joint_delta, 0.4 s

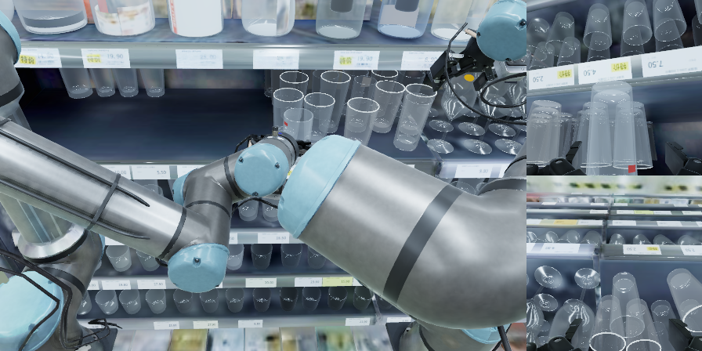R joints 45 -126 110 -96 -70 -42, 379 -435 223, 49 0 -87, -2 100 -1, 87. L joints -1 -92 128 -153 -27 -60, 359 -80 99, 89 -23 -40, 25 97 0, 87. Camera -339 7 557, 78 -4 -62, -3 -100 2

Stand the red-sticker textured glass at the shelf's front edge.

L495533498444518521501
